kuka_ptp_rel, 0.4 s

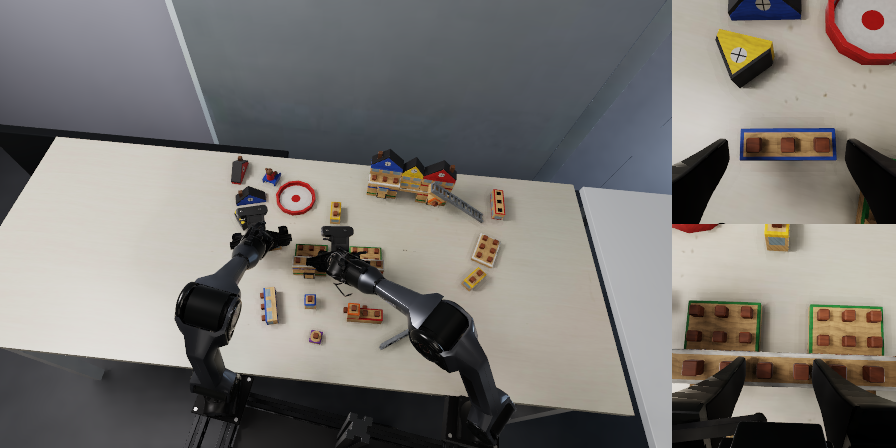R joints 60 124 -92 -26 46 66, 348 63 79, 49 5 -87, 5 -100 -3, 59. L joints -13 99 -56 20 25 -41, 397 282 65, 47 15 -87, 29 -96 -1, 97. Camera -120 43 1056, 51 3 -86, 10 -99 3

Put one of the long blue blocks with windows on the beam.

R: PTP_REL {A1 0.19, A2 -1.33, A3 -0.05, A4 0.46, A5 0.89, A6 -0.52}
L: PTP_REL {A1 0.08, A2 1.79, A3 0.44, A4 1.91, A5 -2.11, A6 -2.02}
L: GRIP(97.4)
